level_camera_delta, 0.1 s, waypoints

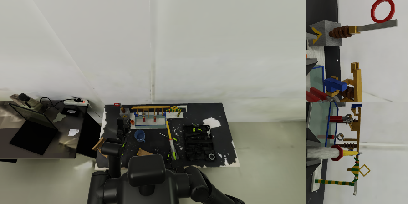R 149 1110 177, -19 3 98, 98 -3 19, 22. L -219 1088 399, 3 56 83, 100 -1 -3, 32. Camera 1300, 0 89 47, 100 0 0

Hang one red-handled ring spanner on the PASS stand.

R471511455491466496478 L568468499504498499497
